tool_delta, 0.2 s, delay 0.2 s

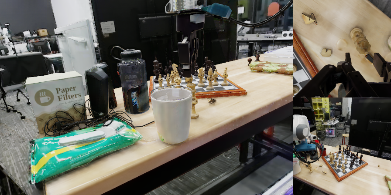R 115 125 561, -3 100 1, -43 -1 -90, 43. Camera 266, -3 33 94, 100 9 0

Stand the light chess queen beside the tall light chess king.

R483425469501503498499
